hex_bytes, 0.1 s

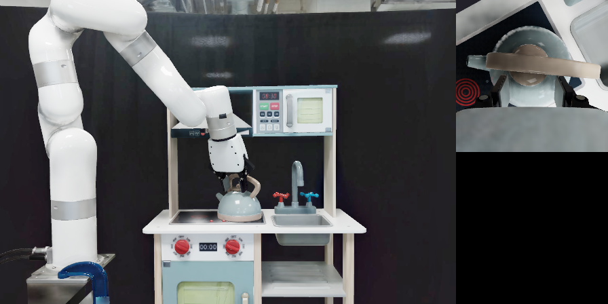R 19 149 1109, 19 93 30, 86 -1 -51, 52. Camera 248, 0 4 100, 100 1 0

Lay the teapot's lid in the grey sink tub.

7FD7FB81680080080065F
